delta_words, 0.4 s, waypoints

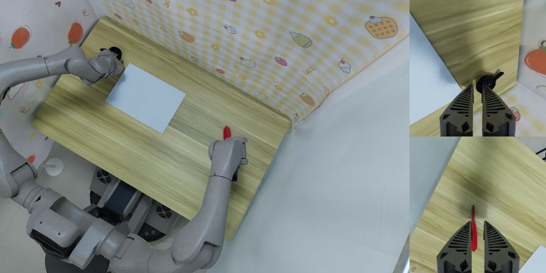R 86 1267 112, -3 100 4, -100 -3 -4, 35. L -381 1302 550, 1 87 50, -62 -39 68, 25. Camera 1329, 0 99 16, 100 0 0

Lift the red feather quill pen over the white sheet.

R right 3 near 4 tipaway 0 open 1 L right 1 up 15 near 9 tipaway 0 open 5
